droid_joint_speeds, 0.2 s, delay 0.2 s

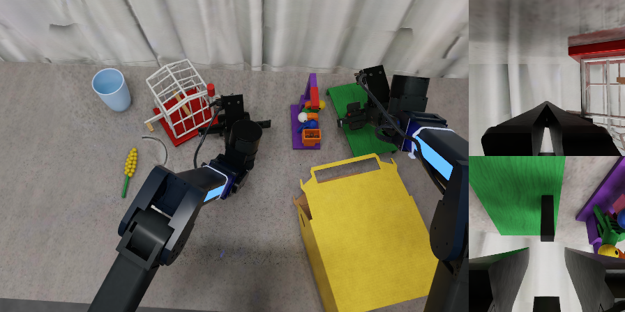R joints -6 138 94 -6 -13 -16, 583 -278 112, 63 16 -76, -25 97 0, 37. L joints -29 161 104 37 -36 -11, 607 27 74, 94 14 -32, -14 99 2, 0. Camera 138 -3 873, 39 2 -92, 2 -100 -2

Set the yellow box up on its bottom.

[0.00, 0.00, 0.00, 0.00, 0.00, 0.00, 0.55, -0.11, -0.16, -0.44, 0.23, -0.08, -0.06, 1.00]
